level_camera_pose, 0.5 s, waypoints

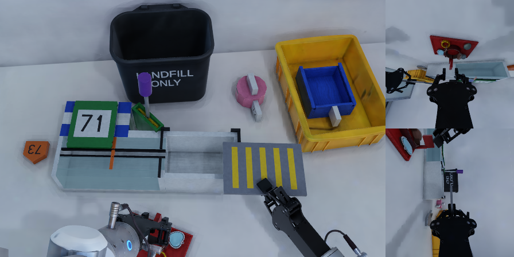R 119 641 266, -56 -1 83, 1 -100 -1, 6. L -65 664 216, 23 84 49, -96 10 28, 27. Camera 744, 0 86 51, 100 0 0
R530660317444499583501400499006 L484666304523584549404510528027

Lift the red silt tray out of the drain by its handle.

R509660318443496582505400499000 L482656304527584547404526508028
